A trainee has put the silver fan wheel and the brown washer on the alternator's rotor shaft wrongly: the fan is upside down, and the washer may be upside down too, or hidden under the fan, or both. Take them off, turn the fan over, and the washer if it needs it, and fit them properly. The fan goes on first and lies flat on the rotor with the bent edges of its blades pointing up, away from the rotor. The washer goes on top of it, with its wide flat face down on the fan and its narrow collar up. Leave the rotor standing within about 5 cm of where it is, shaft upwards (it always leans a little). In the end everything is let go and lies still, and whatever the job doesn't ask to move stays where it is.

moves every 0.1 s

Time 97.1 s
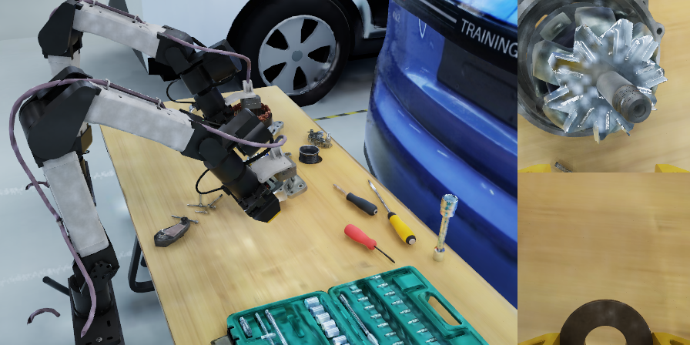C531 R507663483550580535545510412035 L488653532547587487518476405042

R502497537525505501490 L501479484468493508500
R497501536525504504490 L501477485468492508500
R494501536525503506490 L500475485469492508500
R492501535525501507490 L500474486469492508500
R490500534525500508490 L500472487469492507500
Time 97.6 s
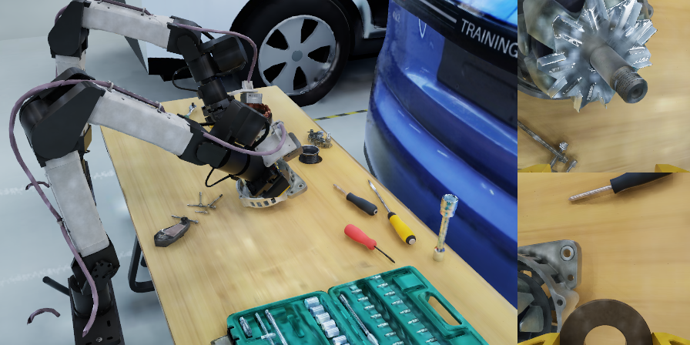C531 R512653498559557557544536418035 L486651532537587468537455419042

R488500533525498508490 L500470487469491507500
R485499532525496509490 L500468488469491508500
R483498531525495510490 L501466488469491508500
R480497529524493510490 L502465489469491507500
R478496528524492511490 L501464490469491507500
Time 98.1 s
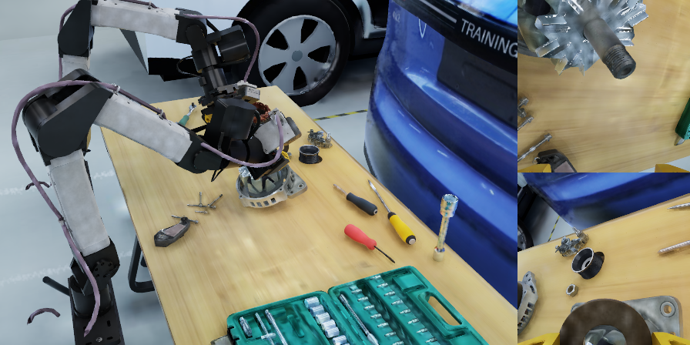C531 R511642510558530575549561438035 L484646533530581450557442441042

R475496526523490511490 L501461491468490507500
R473496525522488512490 L502460492468490507500
R470495523521486512490 L503458493468490507500
R468495521521485512490 L503457494469490507500
R465495518520483512490 L503455496469490506500
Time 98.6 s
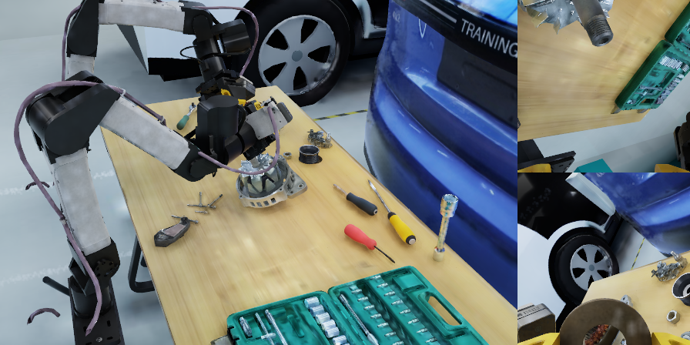C531 R504628518547500588557577469035 L483638535529568433573439470042

R464496516518482513490 L503453497469490506500
R462497514516481513490 L504452499468490506500
R460497512515480512490 L504452500468490506500
R465503509511482511490 L505453498469491505500
R471509508507484511490 L505454497471492504500
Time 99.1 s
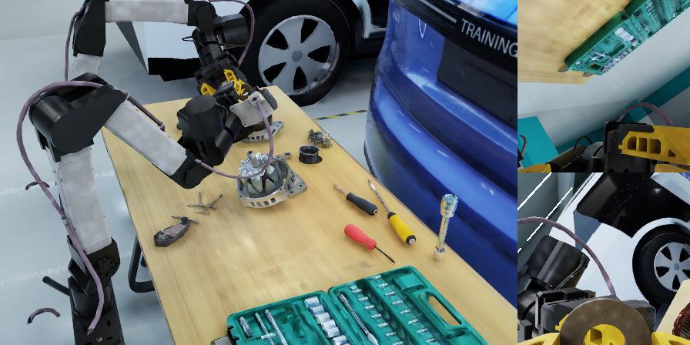C531 R492617522529477593558581502035 L483629537532552421584446498042

R481516506502489511490 L505460491477495501500
R488519505499493509490 L505466488482497499500
R492520504497495507490 L504471486486498498500
R493519504497496506490 L503473486488499497500
R494519504497497505490 L499475483489500498500
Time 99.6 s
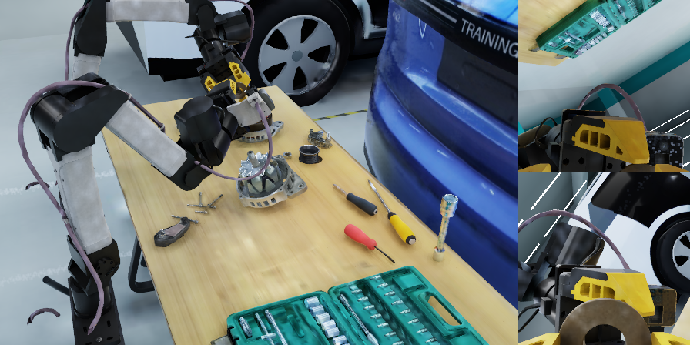C531 R490617523525475594555583508035 L486626537535545418586450509042

R494519504497497505490 L496476481490501498500
R494519503497497505490 L495474483491502497500
R494519503497497505490 L493472486491502495500
R494519503497497505490 L494472488492502494500
R495519503497497505490 L494472488492502494500
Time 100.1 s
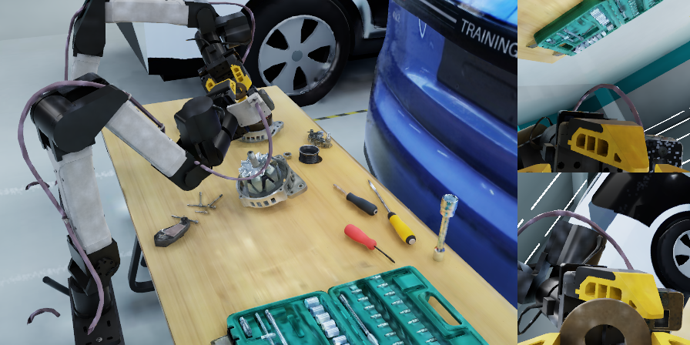C531 R490617523525475594554584508035 L486626535535544418587452511042

R495518503497497505490 L494473489492503494500
R496515503498498504490 L494474488492503494500
R496511503498498503490 L494473488492503494500
R496511503498498503490 L494474488492503494500
R496511502498499503490 L494474489492503494500
R496511503498499503490 L494474488492503494500
R497511502498499503490 L494474489492503494500
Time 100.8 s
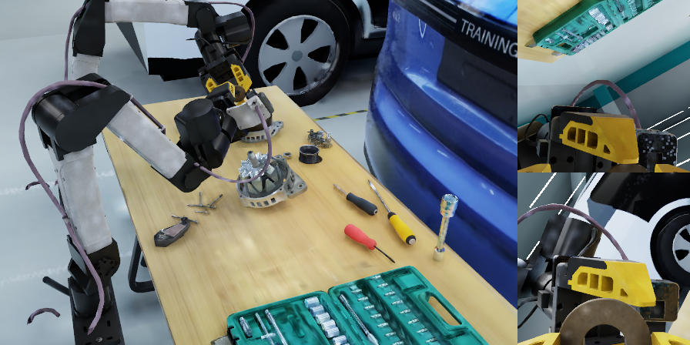C531 R489619523524476594553585508035 L486626535535544418587452511042

R497511502498499503490 L494474489492503494500
R497511502498499503490 L494474489492503494500
R497511502498499503490 L494474488492503494500
R497511502498498503490 L494474489492503494500
R497511502498498503490 L494474489492503494500
R497511502498499503490 L494474489492503494500
R498511502498499503490 L494474489492503494500
R498511502498499503490 L494474489493503494500
R497511502498499503490 L494474489493503494500
R497511502498499503490 L494476490493502494500
R497511502498499503490 L495477490494502495500
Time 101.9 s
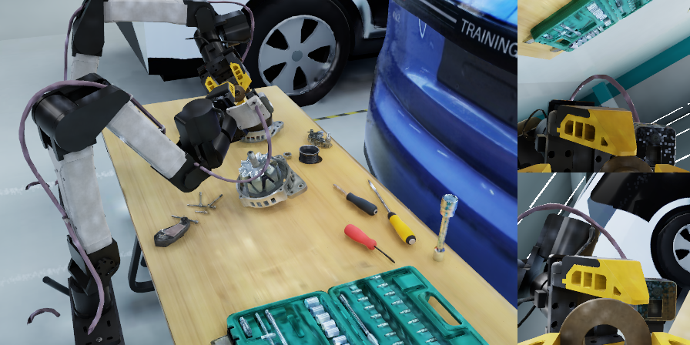C531 R489619523524476594553585508035 L486625535535543417586451512042

R497511502498499502490 L495478490494502495500
R497511502498499502490 L496480491494502496500
R498509501 L496481491494502496500
R498508501 L496481492494503495500
R498508501 L496481492494503495500
R499508501 L496481492494502495500
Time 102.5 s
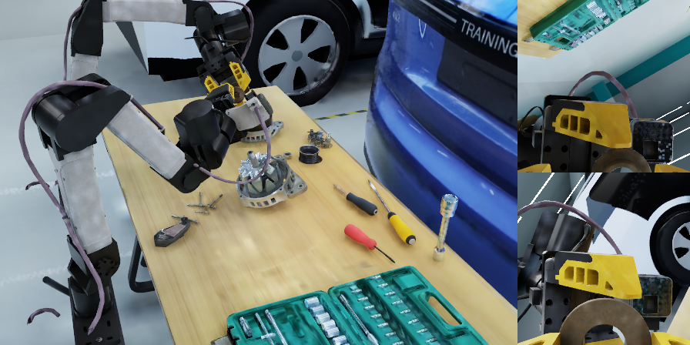C531 R489620523524477594552585508035 L486624534535543417586451512042

R499508501 L496481492494502495500
R499506501 L496481492494502496500
R499505501 L496481492494502495500
R499505501 L496481492494502495500
R499505501 L496481492494502496500
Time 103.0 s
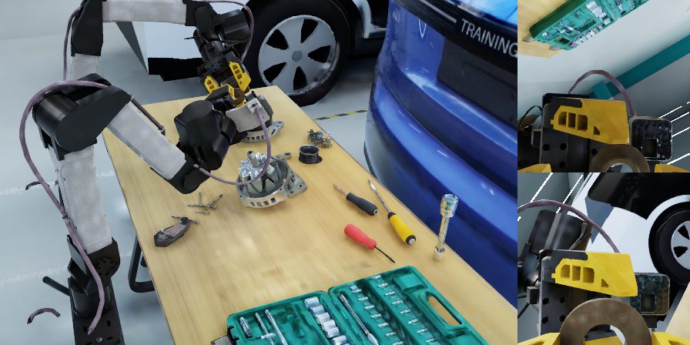C531 R489620523524478595552585507035 L486624534536543417586451512042

R499505501 L496481492494502496500
R499505501 L496481492494502496500
R499505501 L496481492494502496500
R499504501 L496481492494502496500
L496481492494502496500
L496481492494502496500
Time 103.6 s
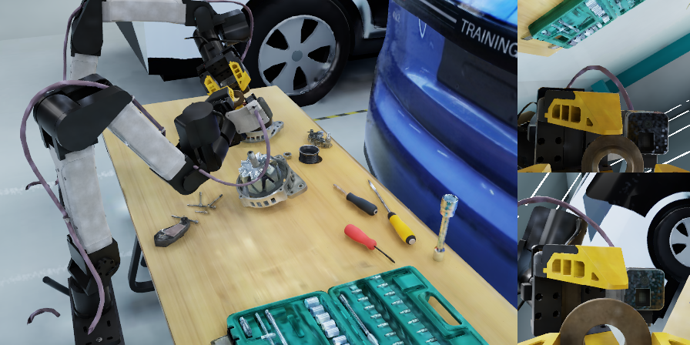C531 R488622523524479595551586507035 L486624534536542416586451512042

L496482493495502496500
L497486494496502497500
L499492496497501498500
L501495498
L501496496499501499492
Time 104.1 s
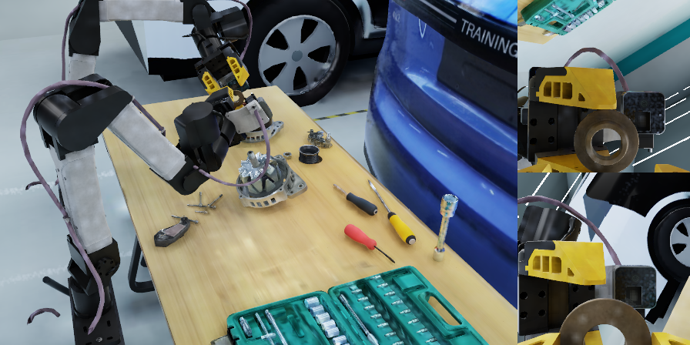C531 R488622524523479595551586507035 L485620532535537414585449513040

L502498494500501499492
L504499491
L505500490
L503502490
L502504490
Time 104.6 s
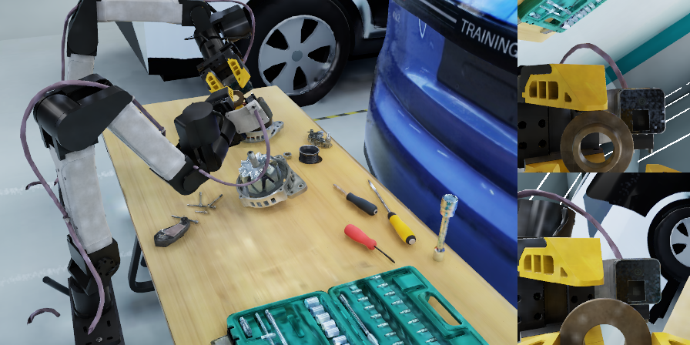C531 R488622524523479595551586507035 L487620528535536414584447511035

L501505494
L501504494500498503500
L502504494
L501504494
L501504495
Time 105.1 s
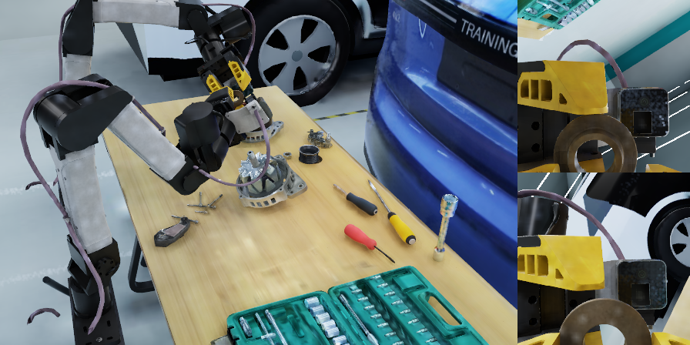C531 R488622524523479595551586507036 L487620525535536413584447512035

L501505496
L501505497
L501504498
L501504499
L501504499
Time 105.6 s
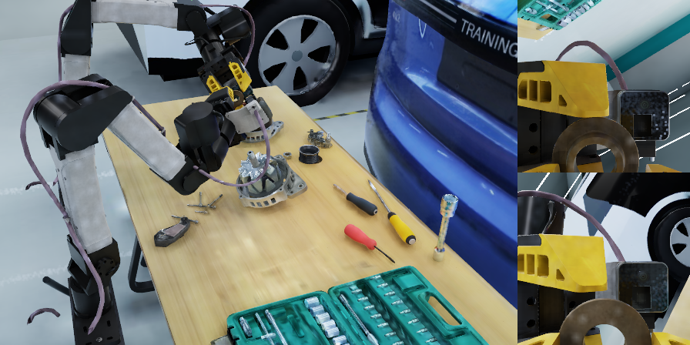C531 R488622523523479595551586507036 L487620524535536414585449513035

L500504499
L500504499
L500504499
L501503499
L501503499
L501503499
L501503499
L500503499
L500503499
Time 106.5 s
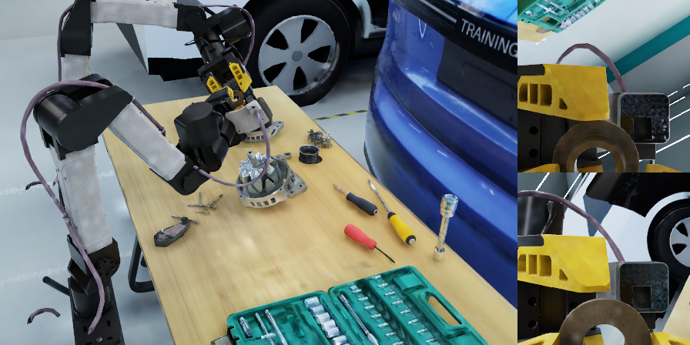C531 R488622523524479595551586507036 L487620524536537414585448513035

L500502499
hold
hold
L500501499500501500475
L500501499500501500475
L500500500500500499488
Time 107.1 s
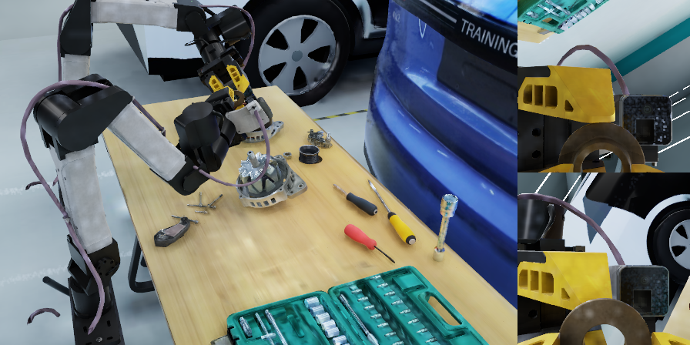C531 R489621523524478595551586507036 L487621524536537414585449513023

L500500500500500500488
L500501500500501500488
hold
hold
hold
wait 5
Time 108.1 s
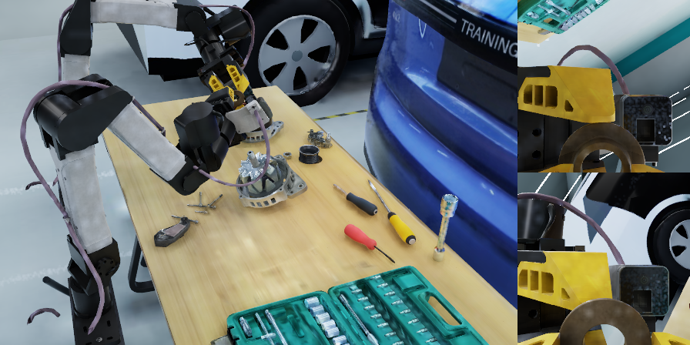C531 R488621523524478595551586507036 L487621524536537414585449513023

hold
hold
hold
R500500500500499501525
R500500500500499501525
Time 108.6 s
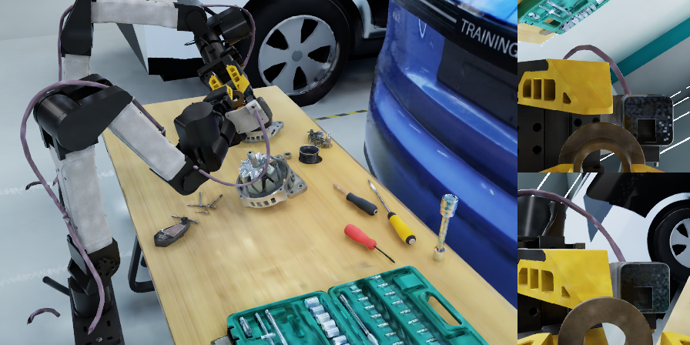C531 R488622524523478595551586507051 L487621524535538414584447511023

R501499500500500501516
R503499499
R504499499
R504498499
R504498499
R504498499
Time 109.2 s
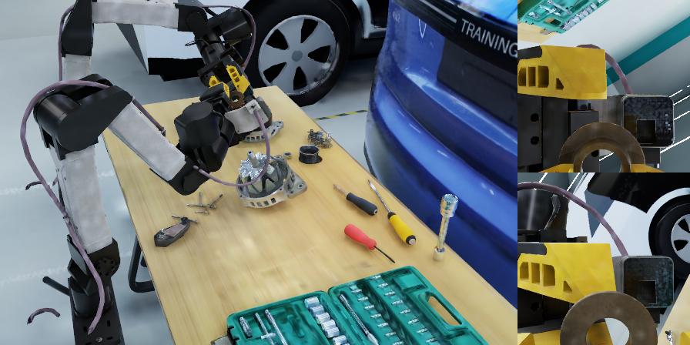C531 R487622524522479595551586507059 L487621524535537414584448511023

R504498498 L500500502
R504498497 L500500503
R506498490 L499500509
R507498483 L498500516
R515498473501505501500 L499500519503500496490
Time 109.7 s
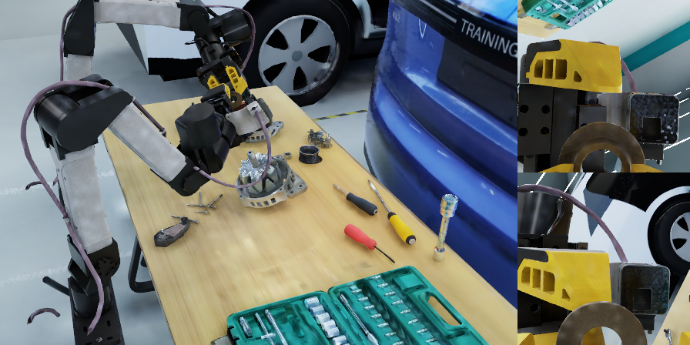C531 R488623522522480595551586506059 L486622525533538413587452512023

R523497464501508501500 L500502521506501491490
R518494471502507500500 L500501515506502491490
R519493472502509499500 L501506508510504488490
R522494470502510499500 L501511502515505486490
R520494473502510499500 L500511502514504489490
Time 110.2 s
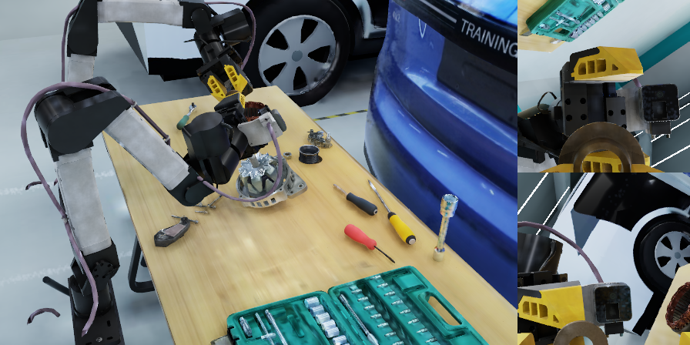C531 R496623513530480593550586502059 L486622529534540415583444507023

R513494480502507499500 L499515499517504488490
R507494487502505500500 L497518496520506486490
R505494489502504500500 L495519494523507484490
R503493490502504499500 L494515495524507481490
R503493491502503499500 L495513497525508480490
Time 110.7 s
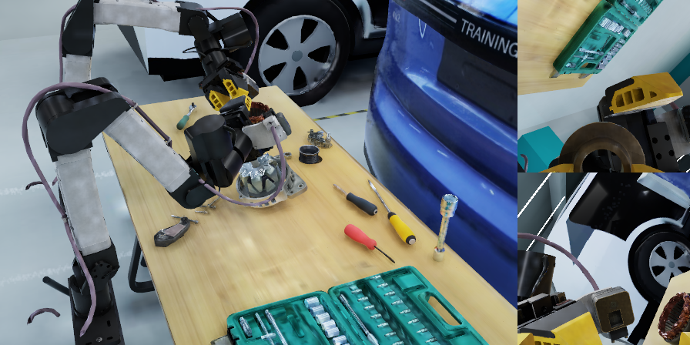C531 R499623509534480592551586500059 L487630526535552422571431486023

R503494491502503499500 L495513498525508481490
R503494492502503500500 L496514499526508481490
R502494492502503500500 L497514501526507481490
R502494492502503500500 L497512502526507481490
R502494492502503499500 L497511503526507481490
